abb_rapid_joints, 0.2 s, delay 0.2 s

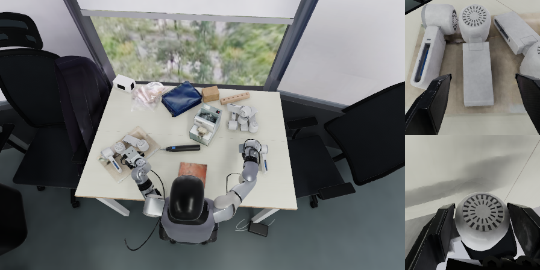R joints -71 -52 58 59 -33 1 58, 387 -351 52, 33 -41 -85, 94 8 33, 55. L joints -28 12 41 -28 -51 83 64, 282 332 82, 51 61 -61, 75 -66 -2, 65. Camera -177 -44 1176, 49 1 -87, 6 -100 2
T_ROB_R: MoveAbsJ [-70.8,-52.2,58.5,58.7,-32.6,0.8,57.9], vmax, fine, tool0;
T_ROB_R: g_MoveTo 54.9;
T_ROB_L: MoveAbsJ [-27.7,12.4,40.7,-28.4,-50.6,82.8,64.0], vmax, fine, tool0;
T_ROB_L: g_MoveTo 64.9;

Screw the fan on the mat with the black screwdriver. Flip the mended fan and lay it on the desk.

T_ROB_R: MoveAbsJ [-70.9,-52.4,59.0,58.8,-32.5,0.7,58.3], vmax, fine, tool0;
T_ROB_R: g_MoveTo 14.5;
T_ROB_L: MoveAbsJ [-28.1,11.2,41.0,-28.2,-51.5,82.6,67.8], vmax, fine, tool0;
T_ROB_L: g_MoveTo 65.5;
